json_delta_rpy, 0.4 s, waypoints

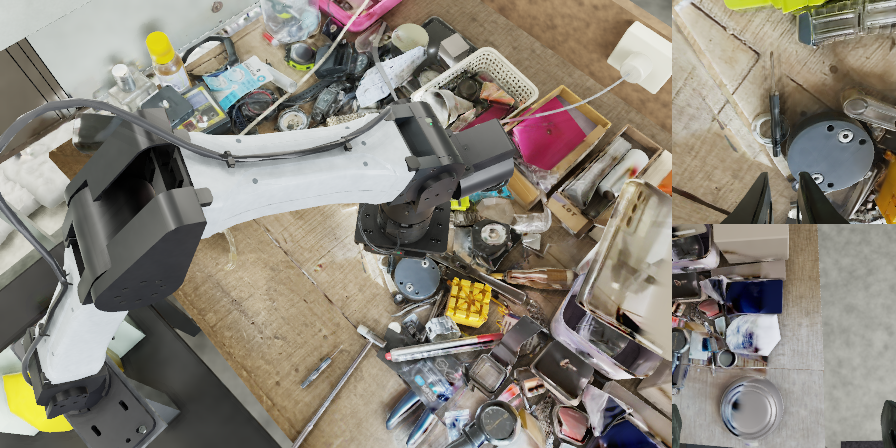R 271 -316 313, 46 1 -89, -1 -100 -2, 98. L 384 117 64, 1 -1 -100, 59 -81 1, 16. Camera 151 -11 759, 27 27 -92, 70 -71 0

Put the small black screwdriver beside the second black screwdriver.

{"right": {"position": {"x": -0.1, "y": 0.0, "z": 0.0}}, "left": {"position": {"x": 9.4, "y": 6.4, "z": -6.0}, "rotation": {"roll": 0.6, "pitch": 1.2, "yaw": 3.7}, "grip": 0.15}}
